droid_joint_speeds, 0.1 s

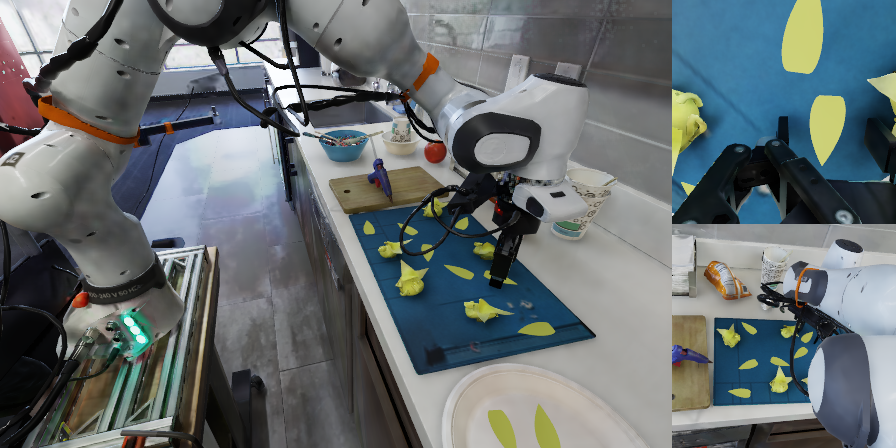R joints -3 37 -11 -92 8 130 29, 681 -143 16, 0 0 -100, 73 69 0, 60. Camera 289 -535 451, 17 82 -55, 97 -22 -4

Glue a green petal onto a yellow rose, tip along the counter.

[0.00, 0.00, 0.00, 0.00, 0.00, 0.00, 0.01, 0.49]
